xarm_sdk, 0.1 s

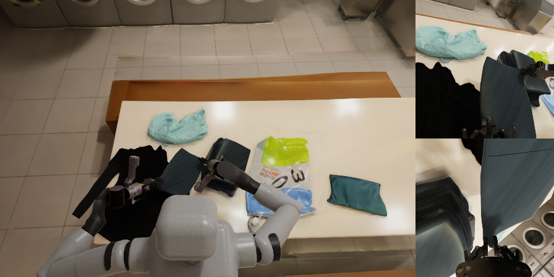R 476 -56 160, 53 31 -79, 36 76 54, 9. L 381 181 174, 53 -55 -64, -38 -83 40, 10. Camera -90 -41 1351, 51 -3 -86, -5 -100 0
right.set_servo_cartesian([475.7, -55.6, 159.9, 145.8, 17.0, 143.8])
right.set_gripper_position(114)
left.set_servo_cartesian([381.2, 181.1, 174.3, 147.8, -40.9, -2.3])
left.set_gripper_position(116)

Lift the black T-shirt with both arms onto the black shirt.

right.set_servo_cartesian([469.4, -24.7, 156.3, 144.5, 16.3, 143.6])
right.set_gripper_position(0)
left.set_servo_cartesian([371.7, 205.7, 162.6, 148.0, -40.1, -2.4])
left.set_gripper_position(0)
